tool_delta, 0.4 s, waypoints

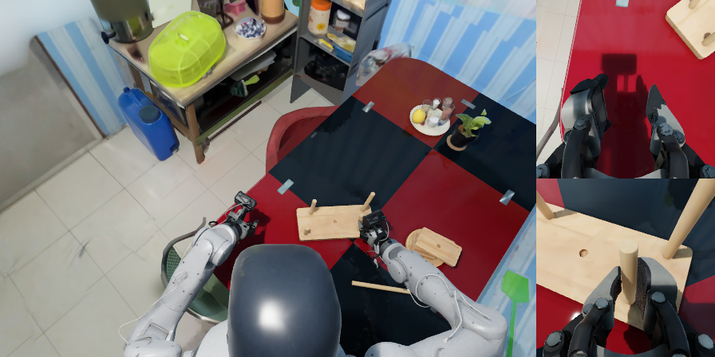R 365 1225 486, -39 43 81, 90 1 43, 14. L -51 1125 453, 41 68 61, 83 1 -56, 36. Camera 1300, 1 88 48, 100 -1 0

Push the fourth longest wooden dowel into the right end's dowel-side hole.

R492498491501516500486 L500500500500500500499
